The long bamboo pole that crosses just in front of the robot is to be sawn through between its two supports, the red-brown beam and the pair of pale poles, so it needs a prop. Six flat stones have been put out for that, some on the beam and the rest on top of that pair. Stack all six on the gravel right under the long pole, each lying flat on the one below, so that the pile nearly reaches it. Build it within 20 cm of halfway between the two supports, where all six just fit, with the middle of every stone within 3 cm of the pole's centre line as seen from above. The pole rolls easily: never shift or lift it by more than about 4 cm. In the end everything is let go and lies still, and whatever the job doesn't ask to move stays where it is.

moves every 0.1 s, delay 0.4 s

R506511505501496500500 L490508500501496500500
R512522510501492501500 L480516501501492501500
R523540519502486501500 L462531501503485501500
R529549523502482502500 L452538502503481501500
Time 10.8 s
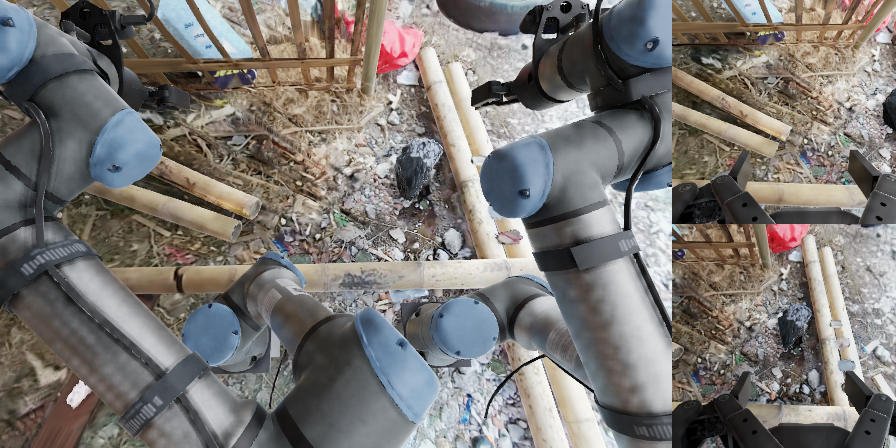C568 R578624361500588547600498503088 L422623356498587549600500505088

R535560527502478501500 L441547500504477500500
R537563527502477502500 L439548500504476501500
R538565526502477501500 L437552497504476501500
R539565525502477501500 L437552496504476502500
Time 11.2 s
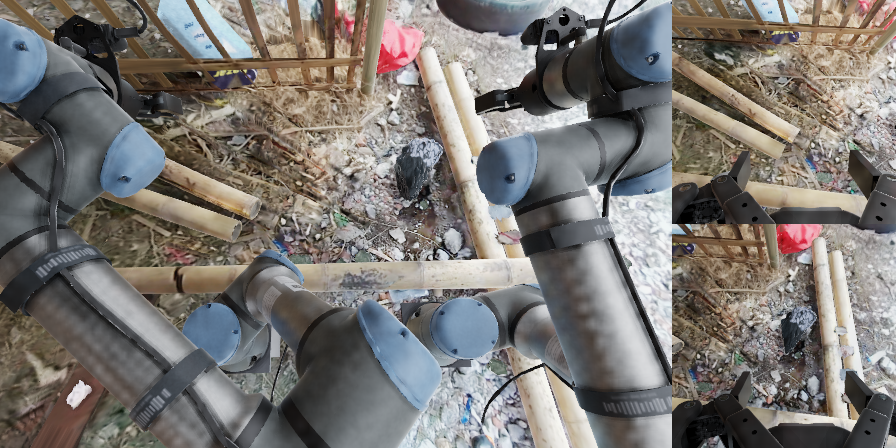C568 R583633365494587548599499515088 L414630356491586550599500516088

R539565523502476501500 L437551494504475502500
R540567521501476501500 L437551492504475502500
R542565517501476501500 L438551489503475502500
R543565514500476500500 L438552486503476502500
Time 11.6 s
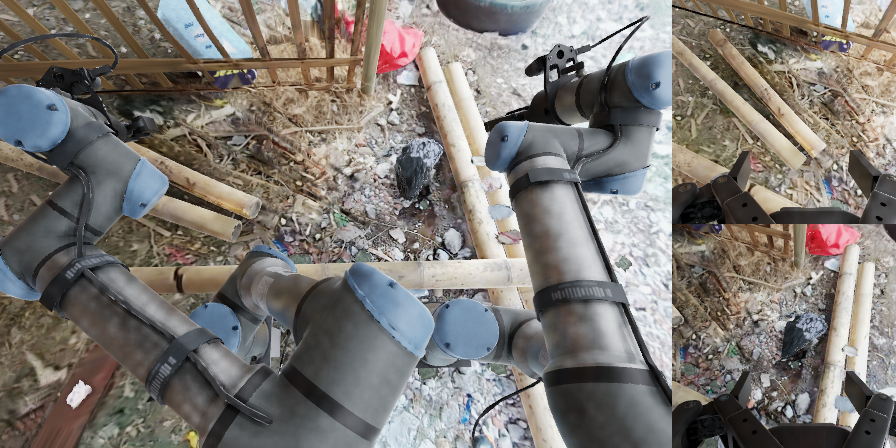C568 R596655375478586547591500542088 L392647355475583549589500545088

R544565510500476500500 L440551482503476503500
R544566508500476500500 L440550478503476503500
R544567504501476500500 L442549472502476503500
R544567501500475500500 L443549467502476503500
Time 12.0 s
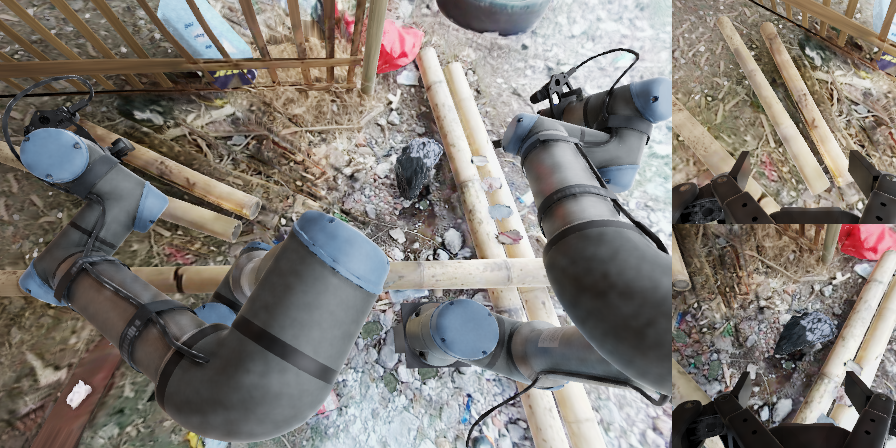C568 R610679383464585539574500567088 L369666352458580543571500570088

R543567497501475503500 L447549462501477503500
R543567495502476505500 L449549460501477504500
R542567491503476509500 L452548456501477504500
R541567489503476511500 L453548454501477504500
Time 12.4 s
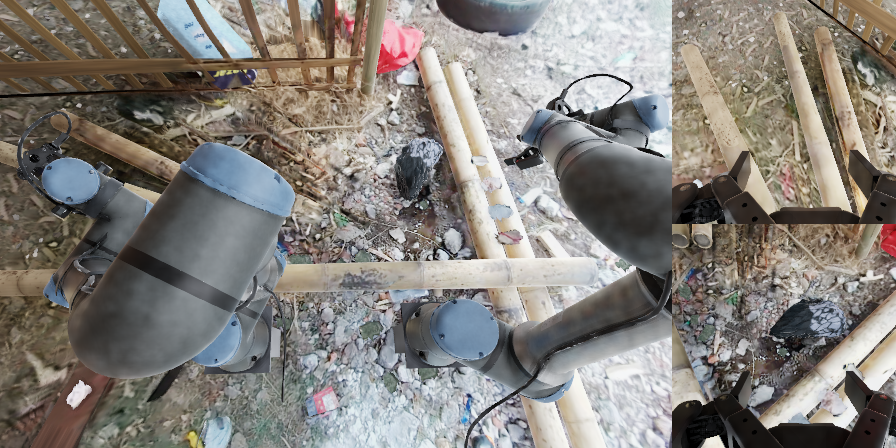C568 R626703386454585527550500587088 L348683342444577530547500588088

R540567486503475516500 L456548450501477503493
R539567484502476518500 L458548449501477504493
R533567484501478517500 L462547445500477504490
R527568485500481515500 L464546444500478504500
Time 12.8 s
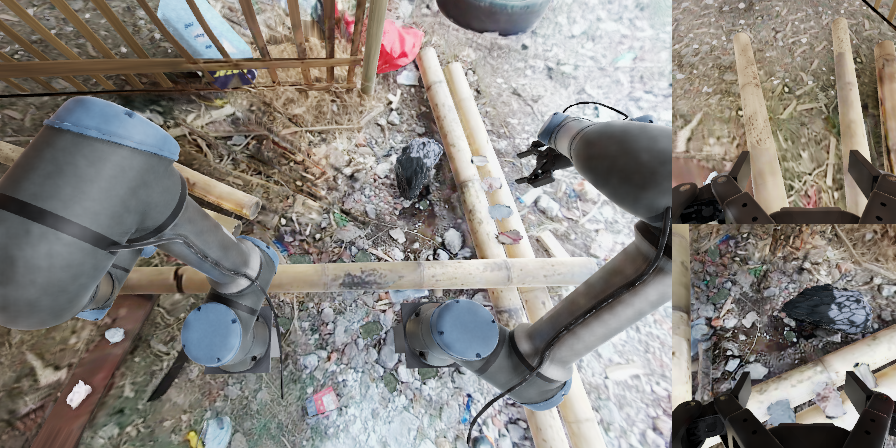C568 R641727384442581512521500598088 L330701327433573513520500598088

R515567488499486511500 L468546441499478504494
R508565490499490509500 L471547439499478504500
R499550493499495504500 L477547437499477504500
R496538496500498502500 L479547436499477503500
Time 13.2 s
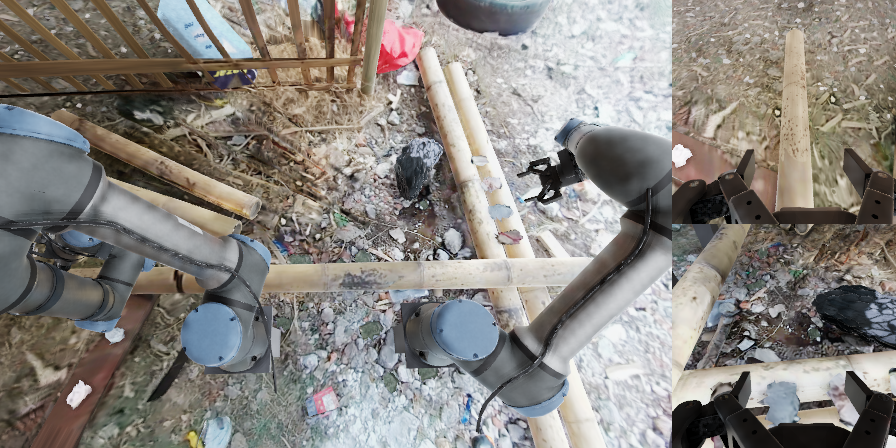C568 R655751380426567494492500600088 L316718308429570493491500600079

R496518498 L484547436499478503500
R498509499 L485546435498478503500
L489546433498478504500
L491545433498478504500
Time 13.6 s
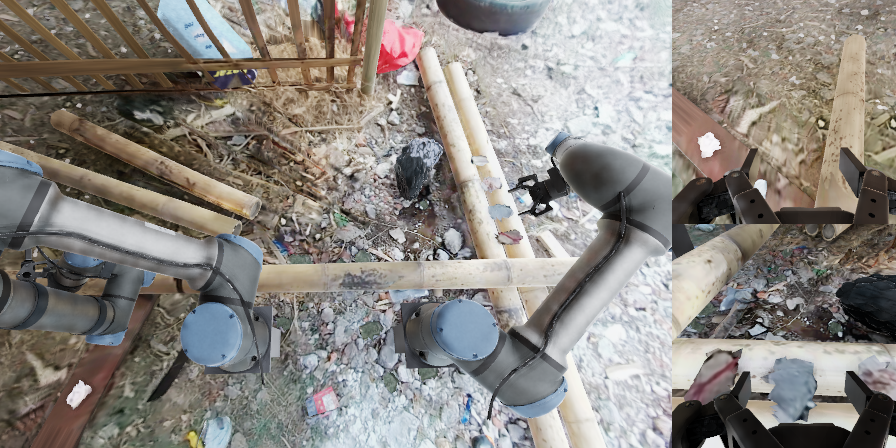C568 R658772377421559484480500598088 L306735285430566472463500593075

L493546433498479503500
L493545434497479502500
L493549438497480502500
L494551444498482502500
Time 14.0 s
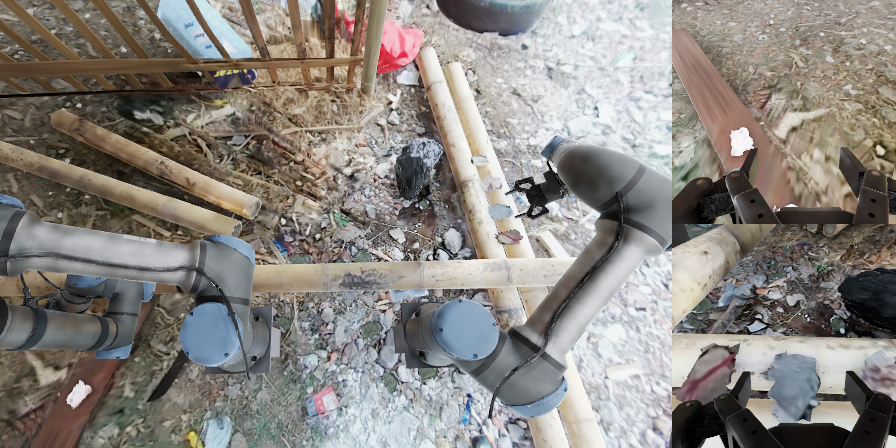C568 R657775376421559484480500598088 L302749264437563455442500581075

L494554456499488502500
L493555465499491501500
L495546479499496500500
L496536488
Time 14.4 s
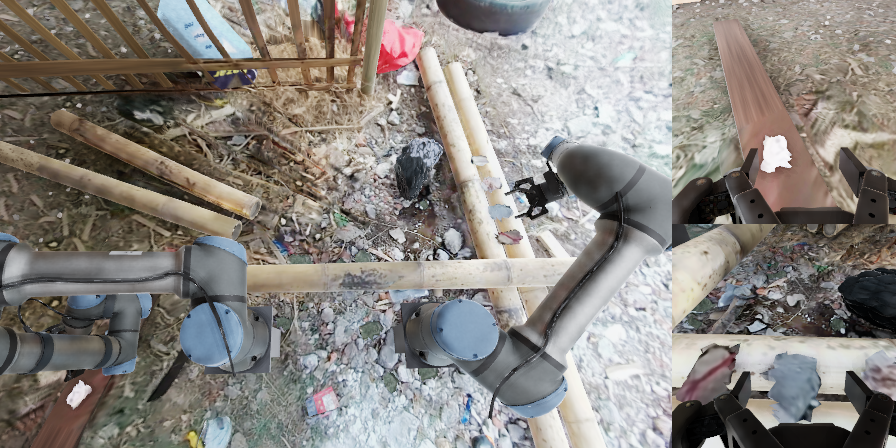C568 R657775376421559484480500598088 L300768238451559436421500561075

L499518496
L498509498
L500501500
hold
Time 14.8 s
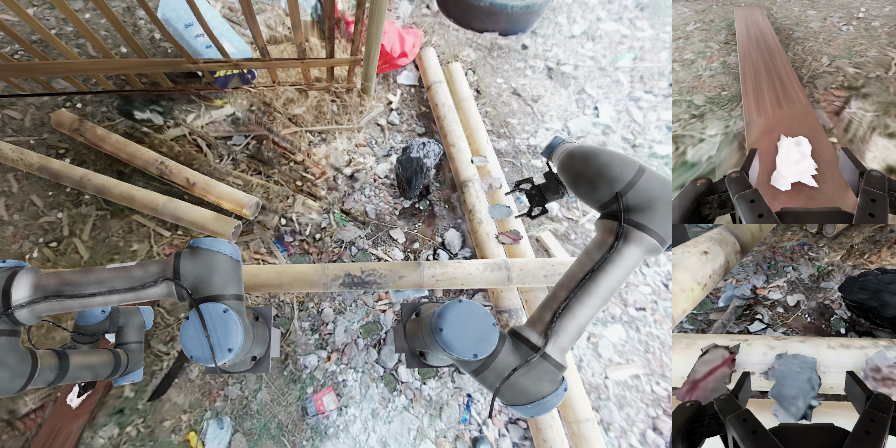C568 R657775376421559484480500598088 L298786226457557430415500552075

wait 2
R499501500
R499502500
R499503500
R498503500
R498503500
R498503500
R498503501499501500500
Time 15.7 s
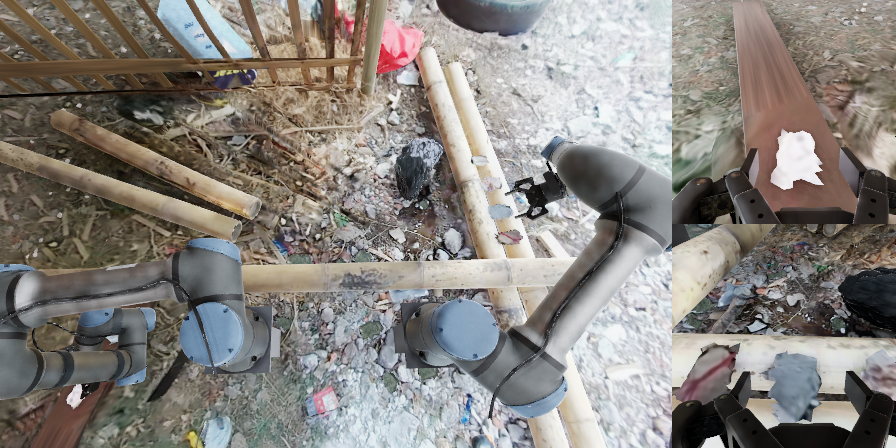C568 R657775376421559484480500598088 L298789225457557430415500553075

R498503501
R498503501
R498503500
R498502500
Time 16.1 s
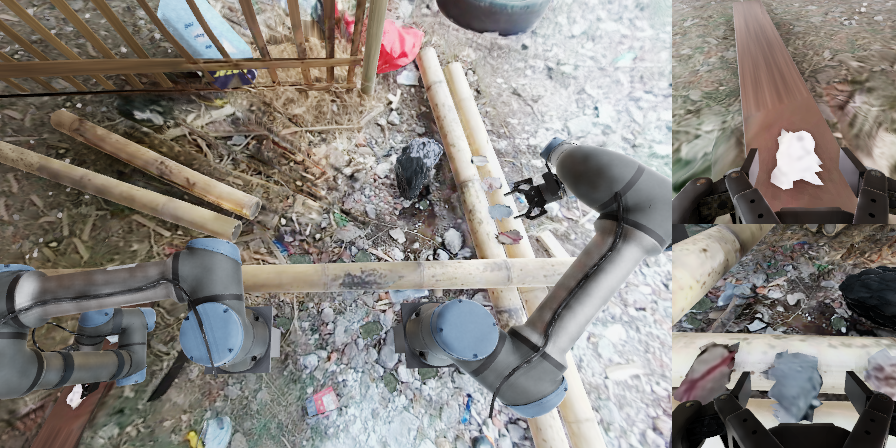C568 R657776376421559484480500598088 L298789225457557430415500553075

R498502500
R498502500
R498502500
R498503500
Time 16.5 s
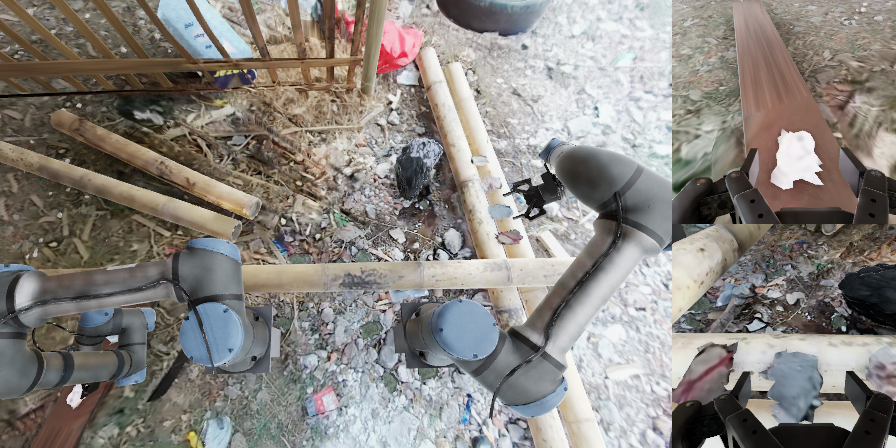C568 R656777376421559484481501598088 L298789225457557430415500553075

R498503501500501501500
R498503501
R498502501
R499502500
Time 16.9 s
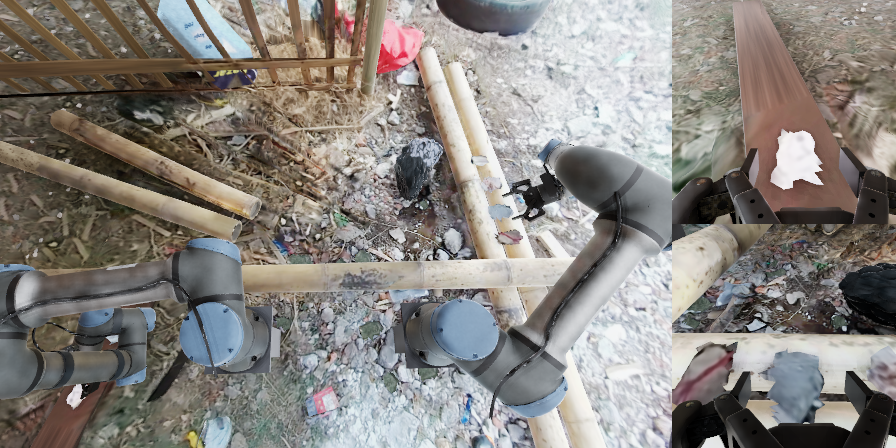C568 R656778376421559484481501598088 L298789225457557430415500553075

R498503500
R498503500
R498502500
R498502500
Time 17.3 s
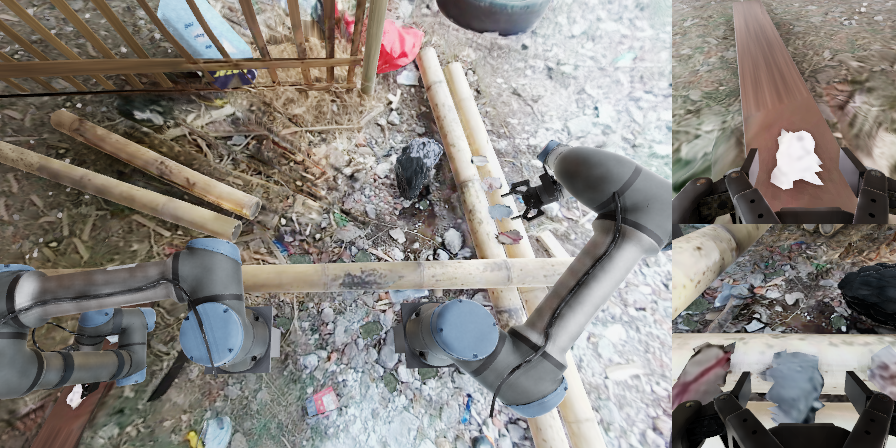C568 R655779376420558485482501598088 L298789225457557430415500553075

R498502500
R498503500500501500500
R498503500
R498503500
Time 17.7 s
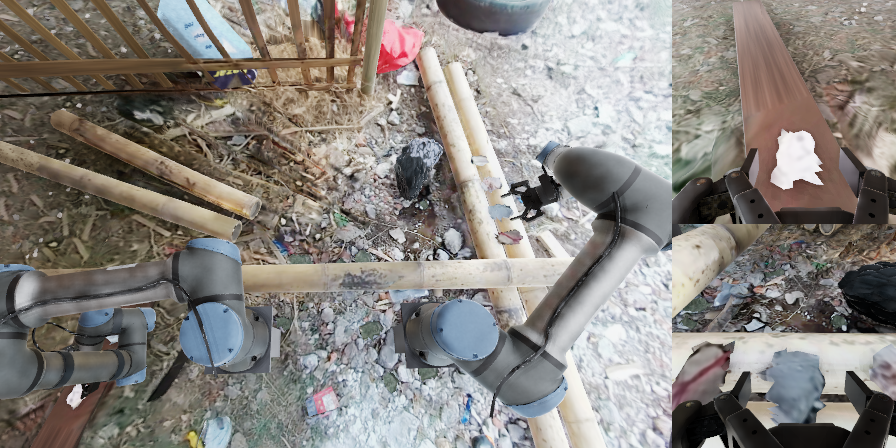C568 R655780376420558485482501598088 L298789225457557430415500553075

R498503500
R498503500
R498503500
R498503500
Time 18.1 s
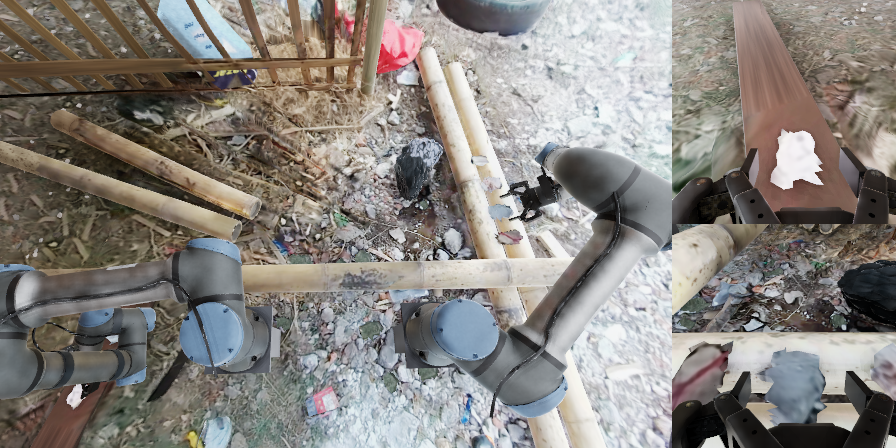C568 R654780376420558486483501599088 L298789225457557430415500553075

R498503500
R498502500
R498502500501501500500
R498502500
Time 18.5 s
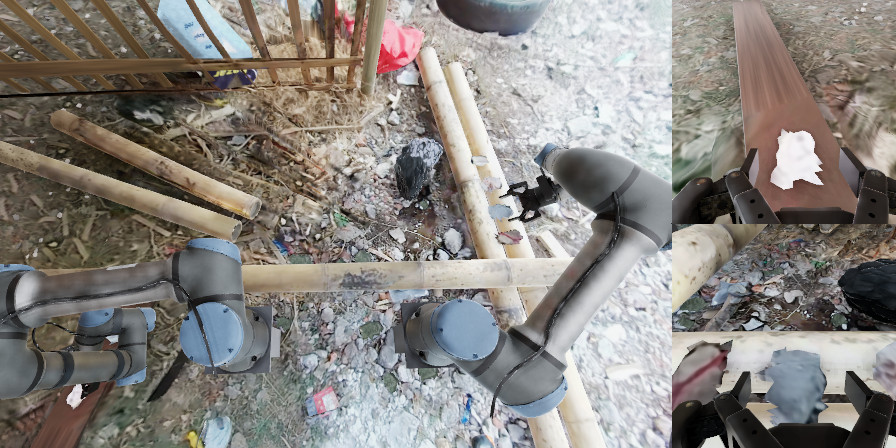C568 R654781376420558486483501599088 L298789225457557430415500553075

R498502500
R499501501
R499501501
R499502501
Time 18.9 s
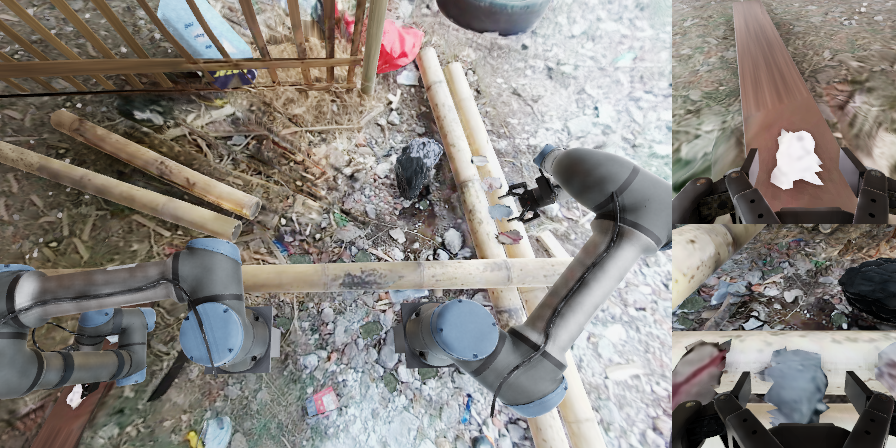C568 R654782376420558486483500599088 L298789225457557430415500553075

R498502500
R499501500
R499500501
hold
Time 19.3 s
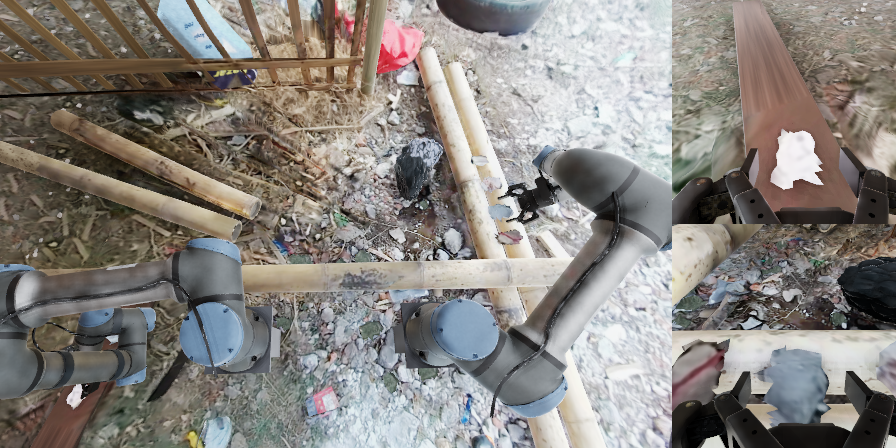C568 R653783376420559487484500599088 L298789225457557430415500553075

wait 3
R500500500500501500460
R500500499500501500460
R500500499500501500460
R501499500500501500460
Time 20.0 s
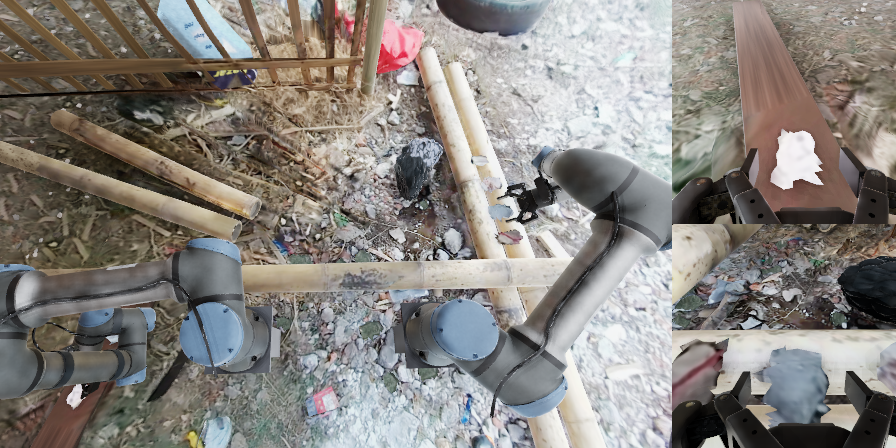C568 R653783376420559487484500599088 L298789225457557430415500553075

R501499500500501500460
R500499500500500500460
R500499500500500499460
hold
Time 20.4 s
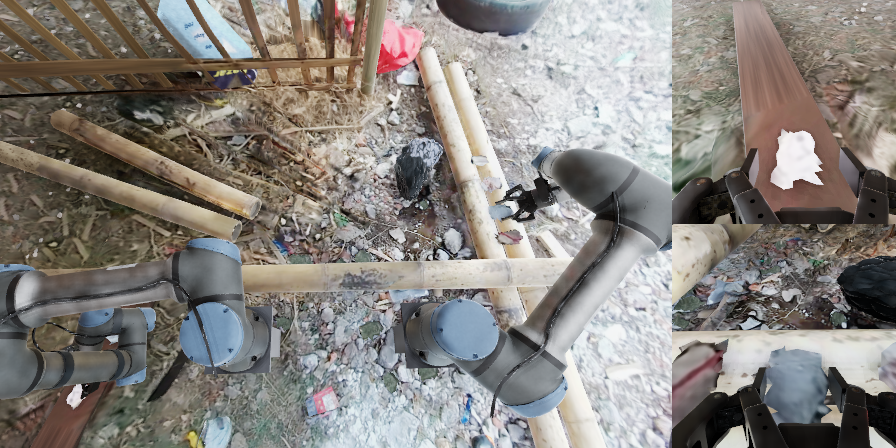C568 R653784376420558487485500599061 L298789225457557430415500553075

hold
hold
hold
R500488500
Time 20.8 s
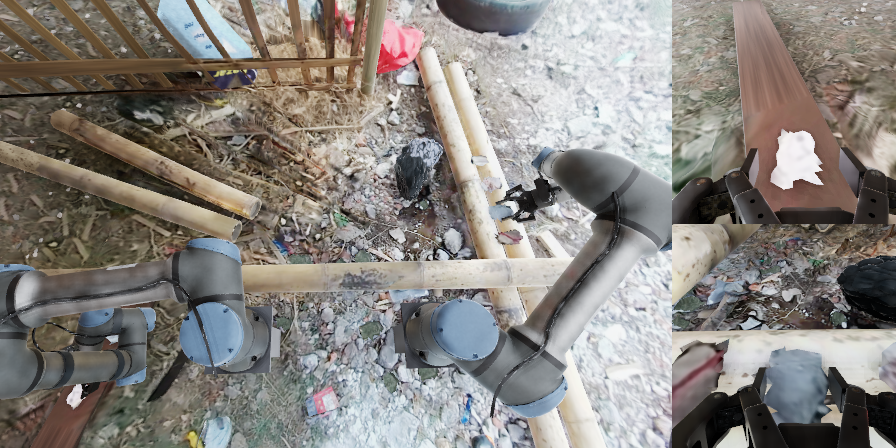C568 R653783376420559488485500599061 L298789225457557430415500553075

R500477500
R490458502500497500490
R480449504500495500490
R455460509500489500490
R439478512500485500490
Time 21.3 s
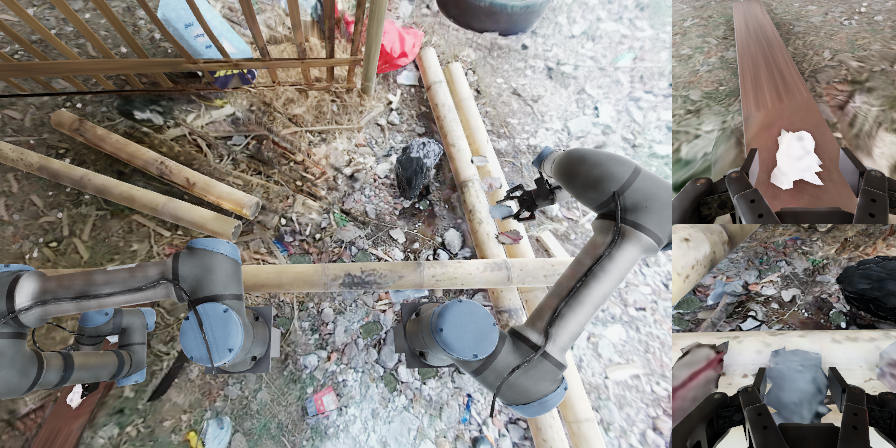C568 R653781376420559488485500599061 L298789225457557430415500553075

R425499514500481500490
R425504514500481500490
R425509512500481500490
R425508511500481500490
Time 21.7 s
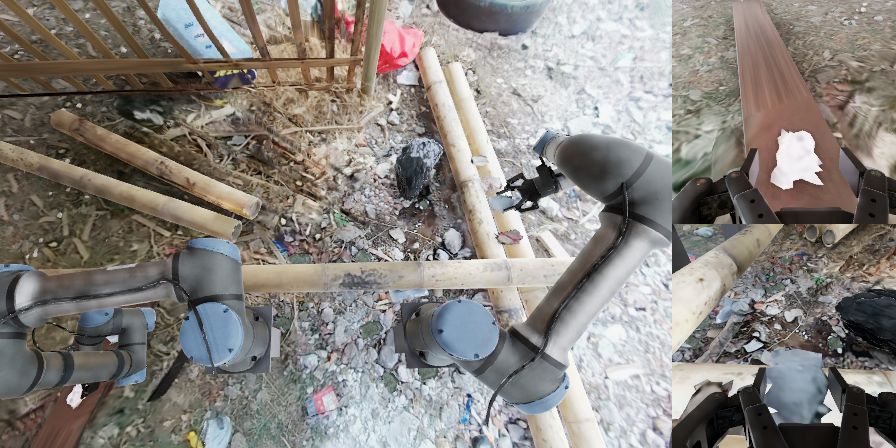C568 R643766377421559481477500597061 L298789225457557430415500553075

R424507508500481500490
R424506506500481500490
R424505502500481500490
R424504500500480500490
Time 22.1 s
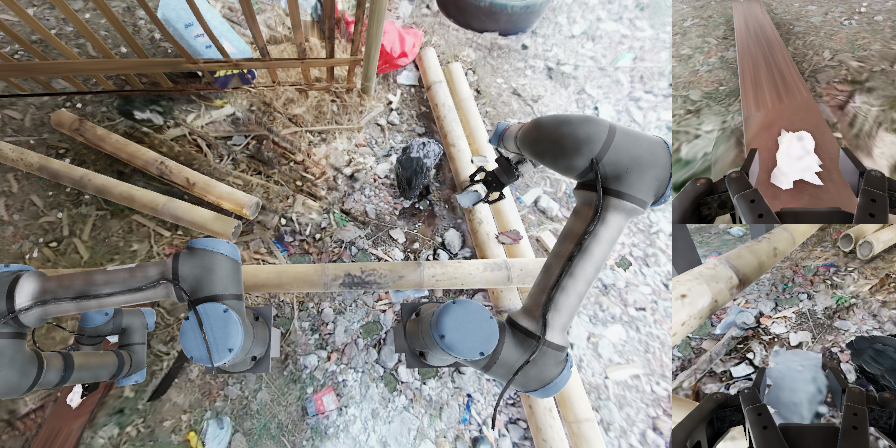C568 R616768381428559463455500589061 L298789225457557430415500553075

R423503497500480500490
R424502495500481500490
R424501491500481500490
R425501489500481500490
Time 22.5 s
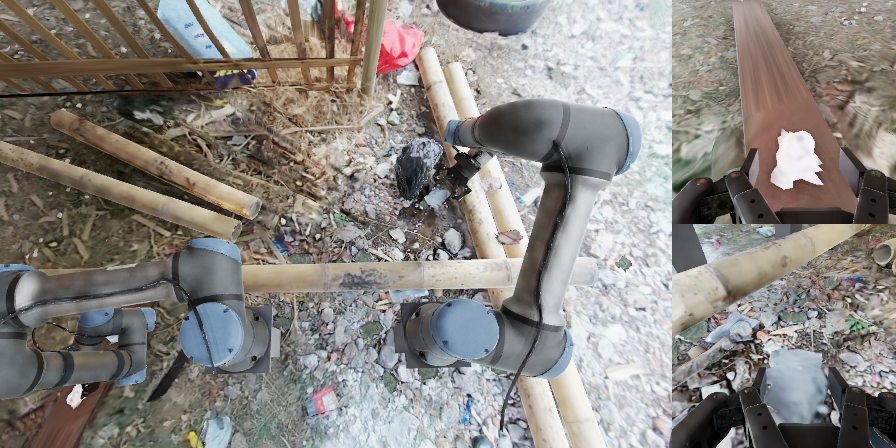C568 R588770382439558447435500576061 L298789225457557430415500553075

R424501485501480500490
R426502483501480500490
R426505480500480500490
R428508479500480499490
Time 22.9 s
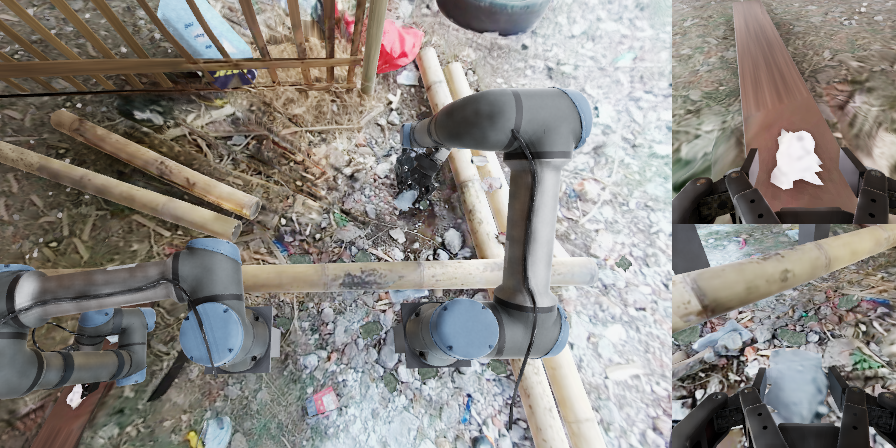C568 R560771380453558433418500558061 L298789225457557430415500553075

R429514474500480499490
R431518472500480500490
R433523470499480500490
R435524470500480500490
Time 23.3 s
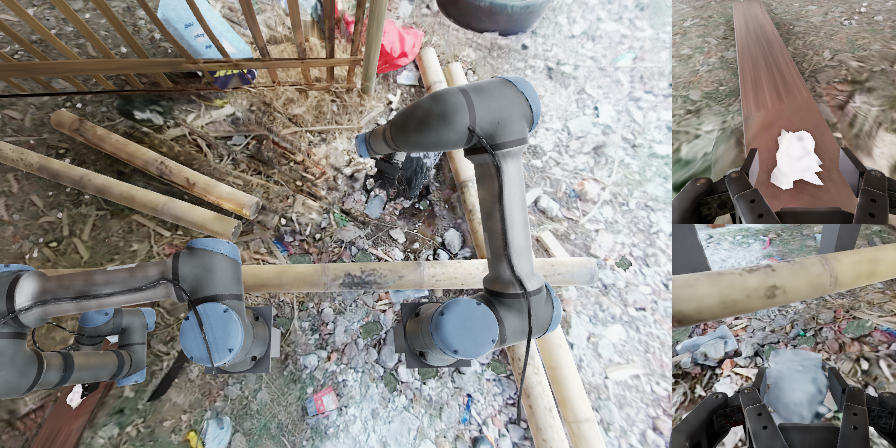C568 R533771373471559424406500535061 L298789225457557430415500553075

R441530466500482499490
R448534464500484500490
R463541464500489500490
R474543464500492500490
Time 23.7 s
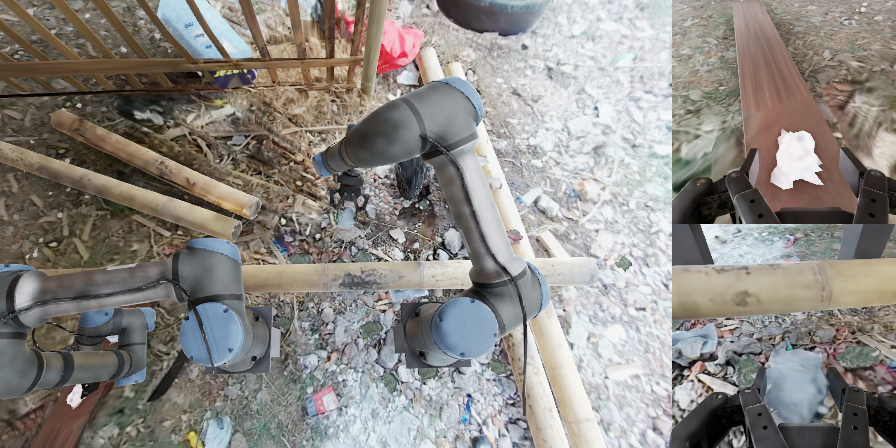C568 R508777362491559419401500511061 L298789225457557430415500553075

R489537471500496499490
R496530476
R502516488
R502508494
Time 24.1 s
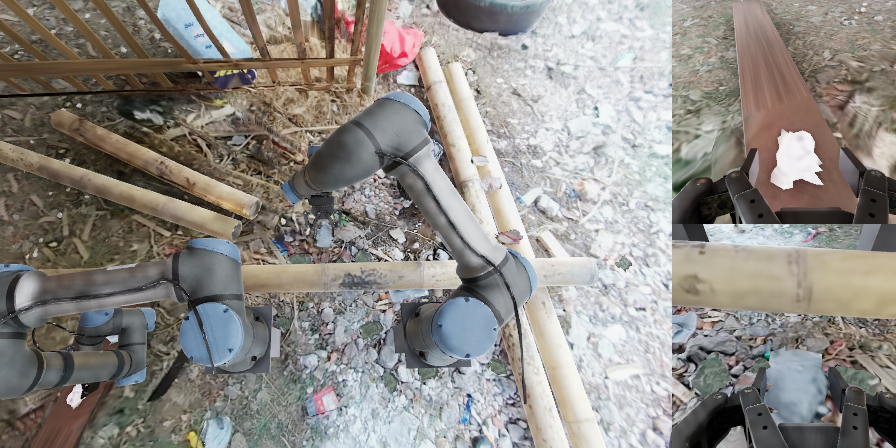C568 R491790349506559419400500492061 L298789225457557430415500553075

R501501499
hold
hold
hold
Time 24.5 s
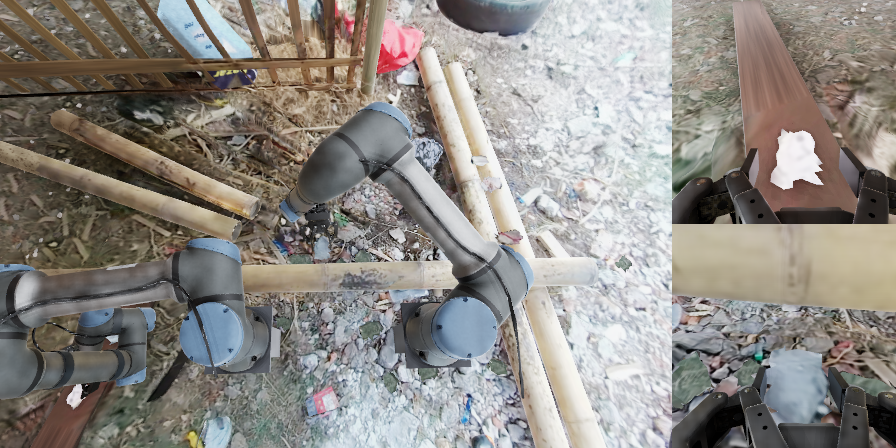C568 R489799342509559420401500489061 L298789225457557430415500553075

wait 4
R501507492
R502514485500500501490
R502526472
R502531467
R502531461
R503526461
R503518461
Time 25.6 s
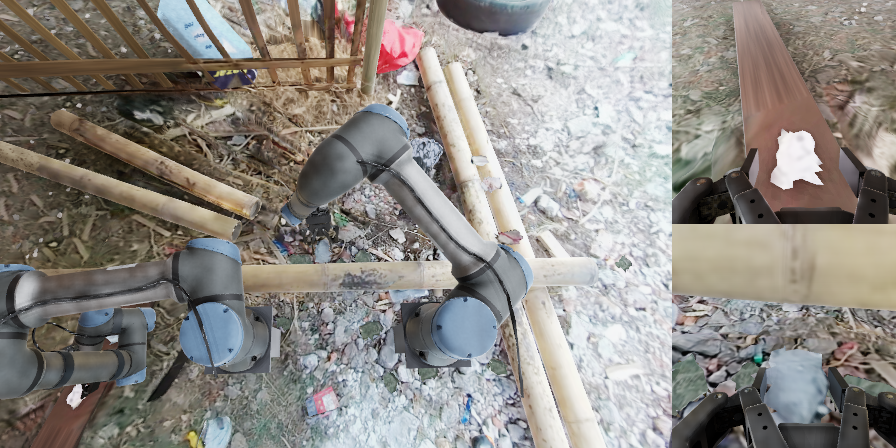C568 R490802339508559420401500490061 L298789225457557430415500553075

R503513462
R502507467
R501505472
R500502485
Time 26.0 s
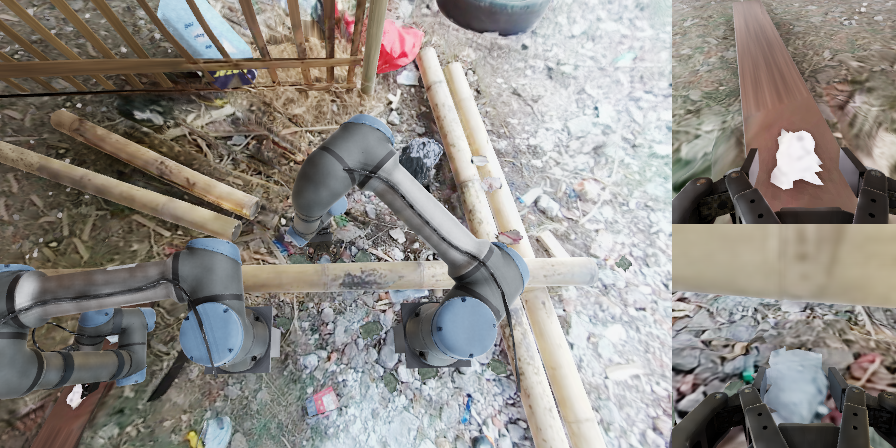C568 R491812325508559420401500490061 L298789225457557430415500553075

R500501494
hold
hold
R499501500
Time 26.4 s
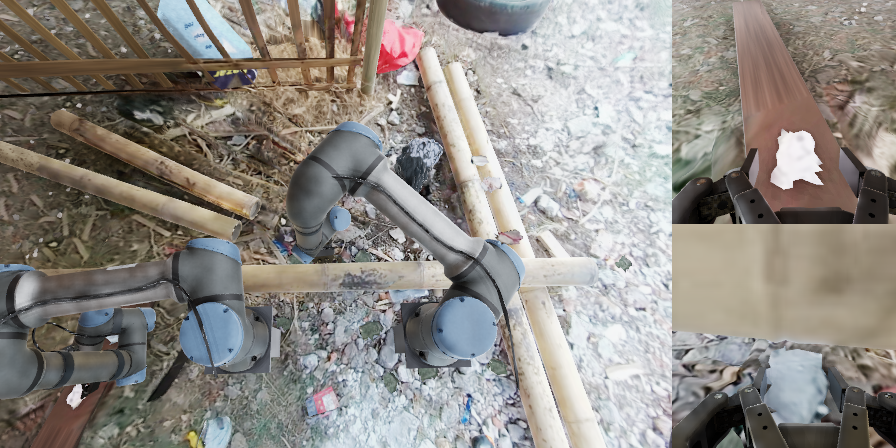C568 R493815314508559420401500490061 L298789225457557430415500553075

R499502501
R499503501499500500490
R499502501
R499502500
R499502500
R500503500
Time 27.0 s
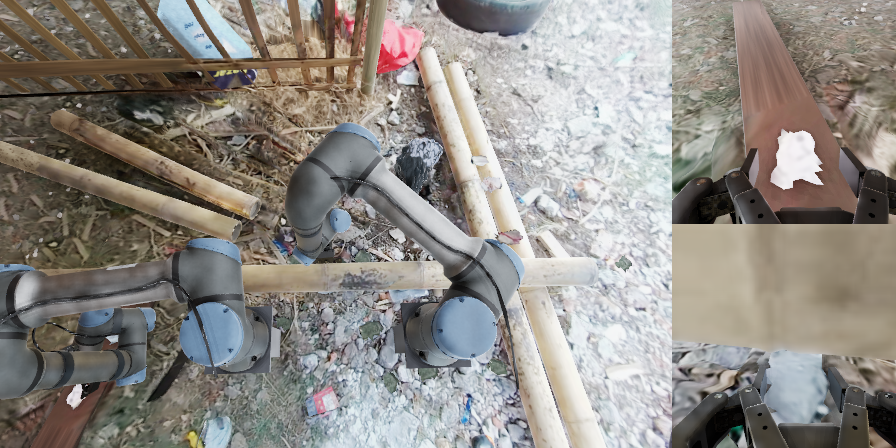C568 R492816313508559419401500490061 L298789225457557430415500553075

R500503500
R500500500
R500500500
R500498500
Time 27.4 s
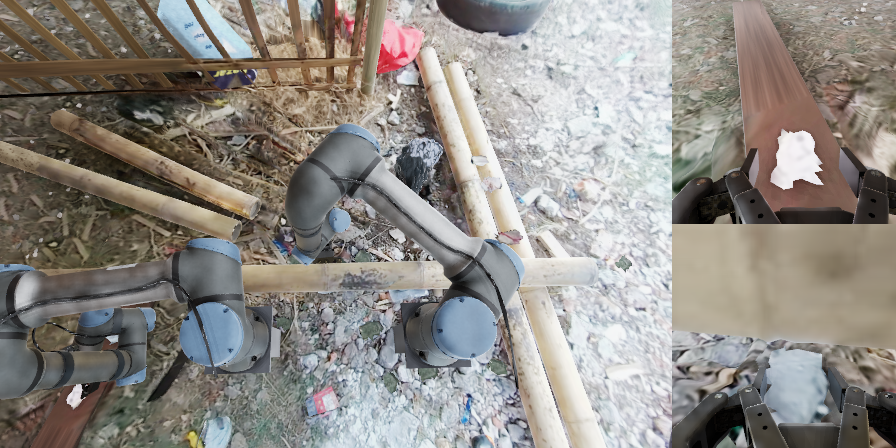C568 R492817313508558419401500490061 L298789225457557430415500553075

hold
hold
hold
hold
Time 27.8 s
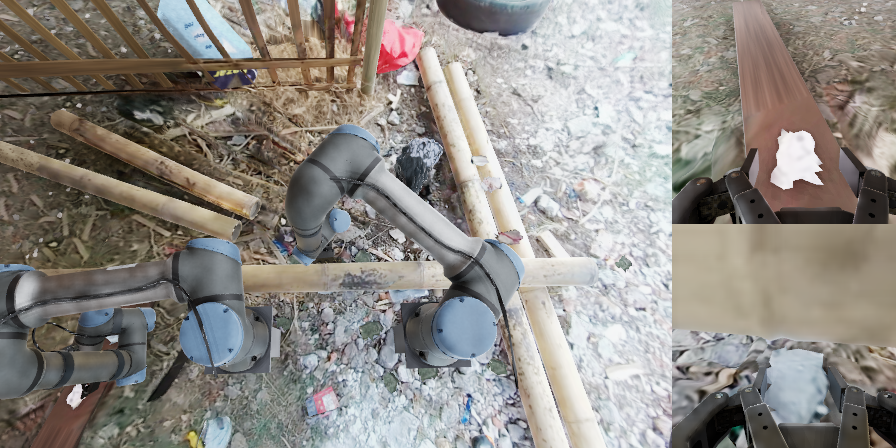C568 R492817313508558419401500490060 L298789225457557430415500553075

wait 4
R500500500500500500524
R500500500500500500524
R500500500500500500524
R500500500500500500519
R499498511500500500508
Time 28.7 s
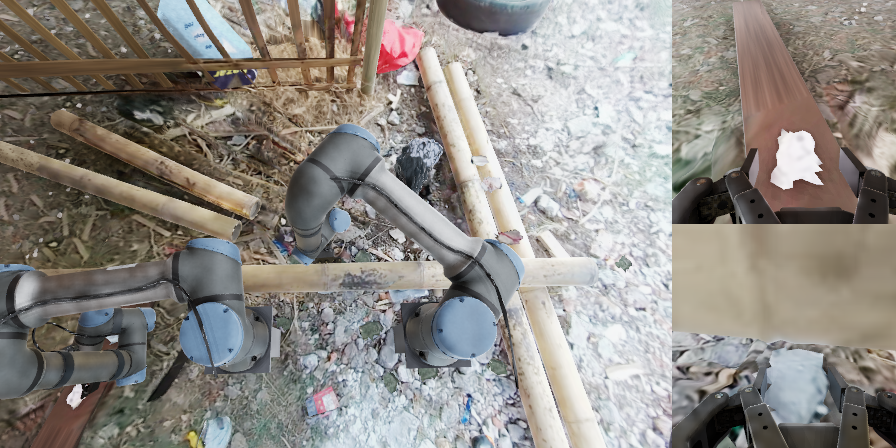C568 R492817313508558419401500490060 L298789225457557430415500553075

R499495522
R497490541
R497487551
R496477559
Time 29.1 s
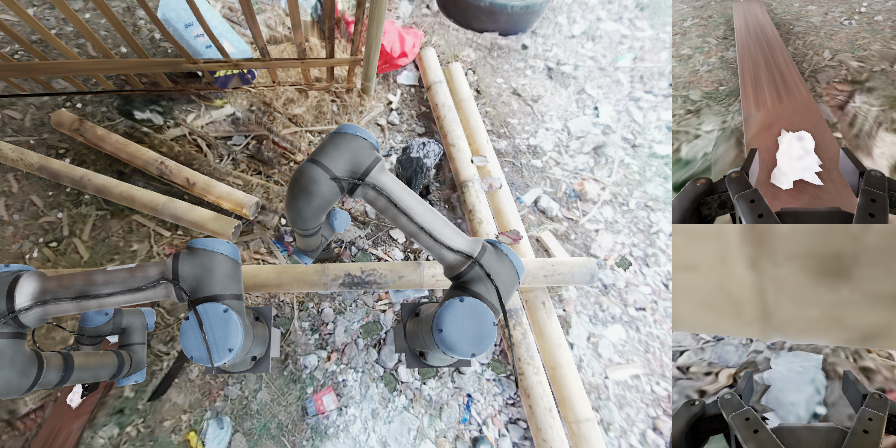C568 R492816314508558419401500490084 L298789225457557430415500553075

R496468558
R506452549500503500500
R515443541500506500500
R536444534501512500500
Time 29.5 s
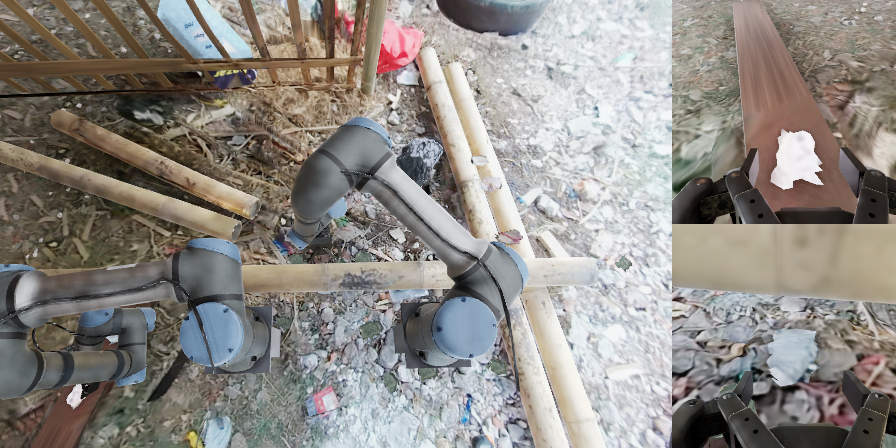C568 R491813328508558419401500490085 L298789225457557430415500553075

R548452533501516500500
R561461532502519500500
R562464532502520500500
R565468531502520500500
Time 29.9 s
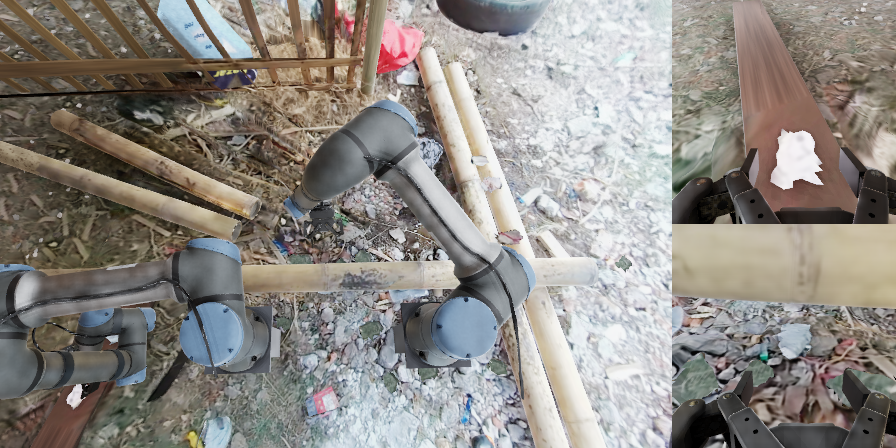C568 R493796345505558419400500494085 L298789225457557430415500553075

R566470531501521500500
R568475531501521499500
R569479531501521499500
R571487530501521499500
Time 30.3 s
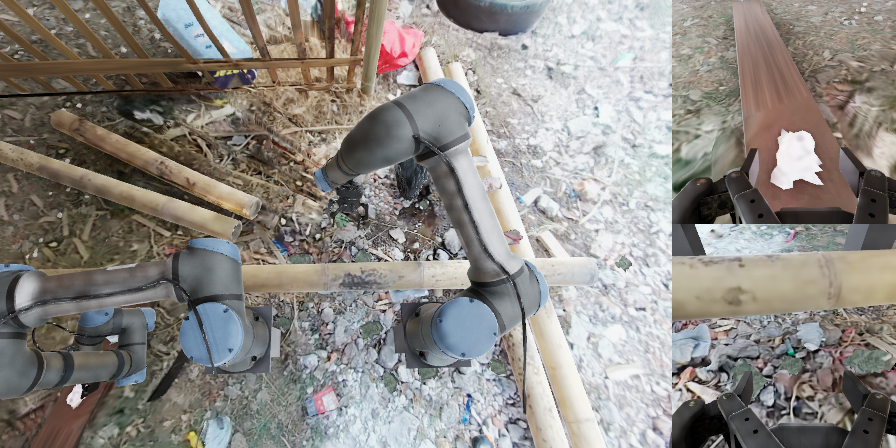C568 R514781357486560421402500517085 L298789225457557430415500553075

R573492530501521500500
R574497528501521499500
R574499527501521499500
R575501524501521499500
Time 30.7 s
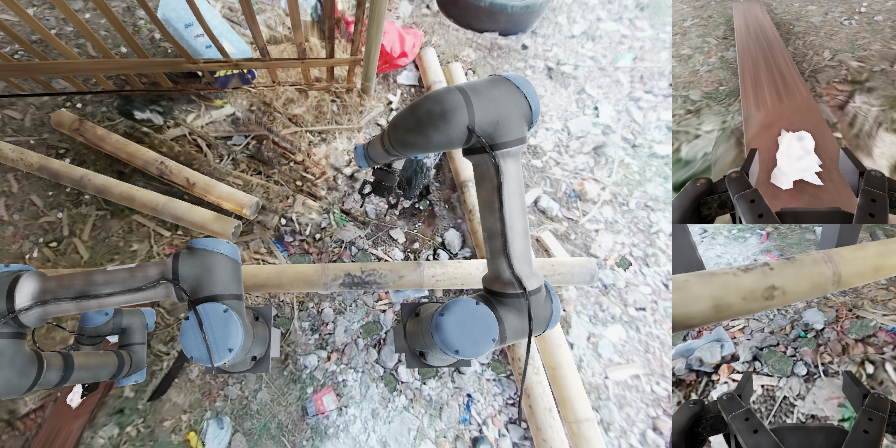C568 R538772369467561428409500542085 L298789225457557430415500553075

R575501524501521499500
R576500521501521499500
R576500520500521499500
R577498518500521499500
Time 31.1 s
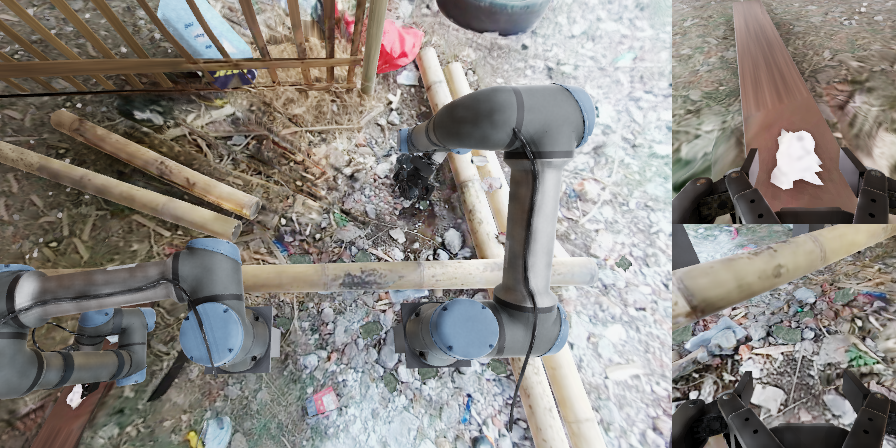C568 R564771381450563441424500565085 L298789225457557430415500553075

R577497518500521498500
R577494516501520498500
R577493514501520499500
R577491512500520499500
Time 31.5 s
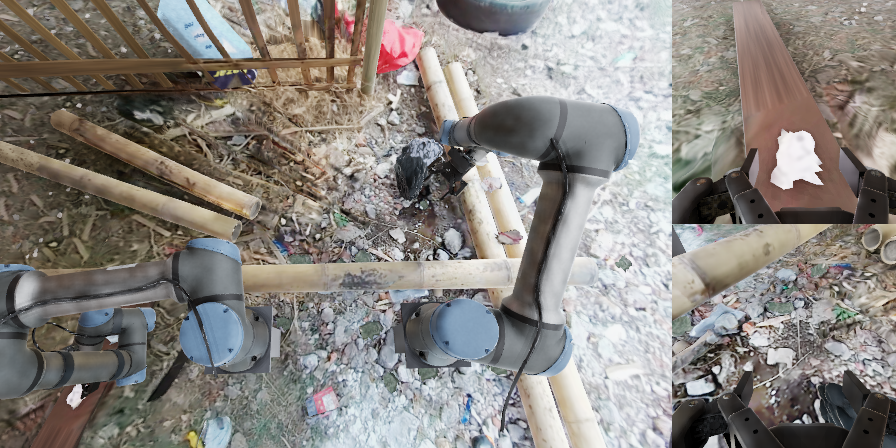C568 R591770390437565457443500582085 L298789225457557430415500553075

R577490511500521499500
R577492511500521499500
R576494510500520499500
R561515509499517499500
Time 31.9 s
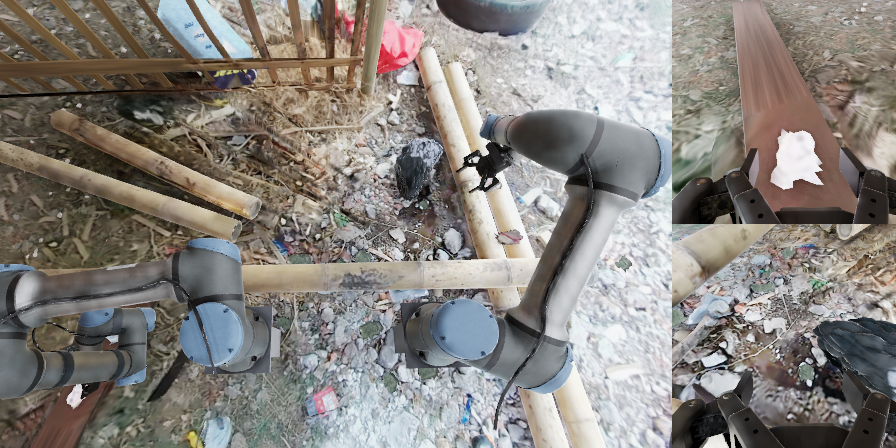C568 R619767397430566475466499594085 L298789225457557430415500553075

R545533507499514499500
R519542503500508500500
R506534501500504500500
R497519499
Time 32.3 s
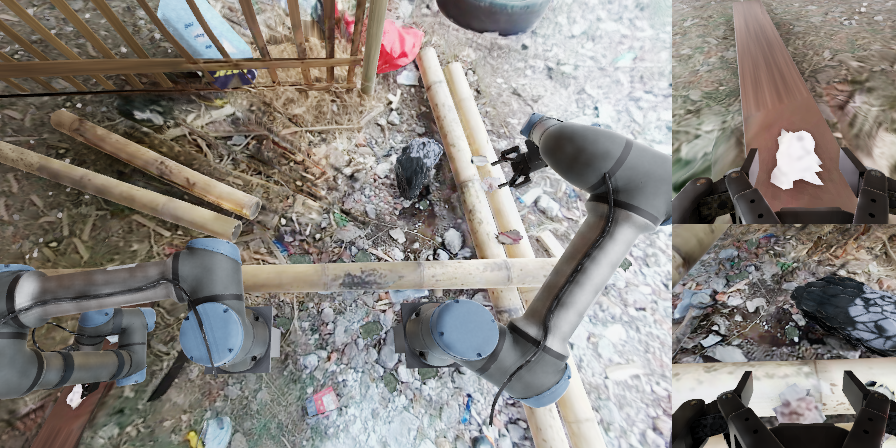C568 R646764402427568493491500600085 L298789225457557430415500553075

R498510499
R500502500
R500502500
R500502500
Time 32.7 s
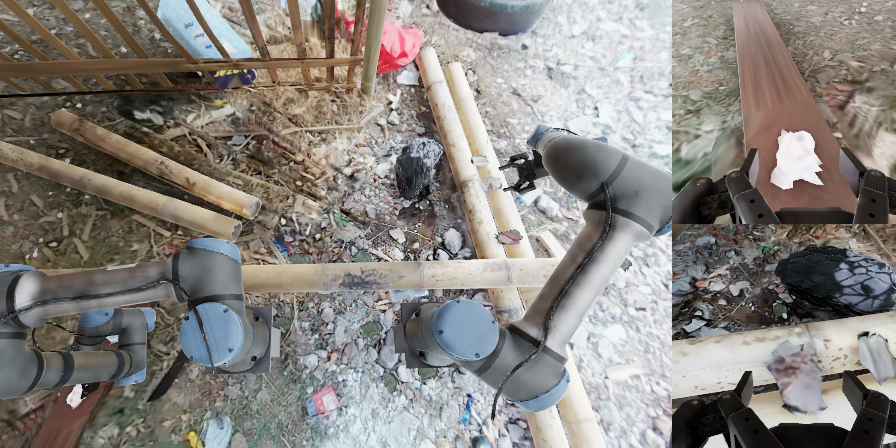C568 R654776404427568501501500600085 L298789225457557430415500553075

R499502499
hold
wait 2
R497504500 L498504498
R495508500 L497509496
